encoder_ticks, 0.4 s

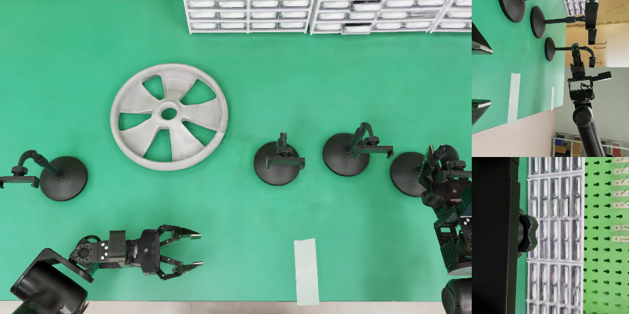R joints -17 -38 28 -66 -45 -10 -3, 637 -392 128, 99 4 -16, 4 -100 0, 16. L joints -26 46 -62 -71 45 -27 -53, 418 107 93, 12 -98 -18, -99 -12 0, 49. Camera 296 13 947, 36 3 -93, 4 -100 -1
1858,1613,2366,1299,1540,1931,2015,16,1757,2567,1346,1241,2555,1742,1448,49

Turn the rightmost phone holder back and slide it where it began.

1856,1615,2367,1303,1540,1930,2016,3,1757,2567,1346,1241,2555,1742,1448,49
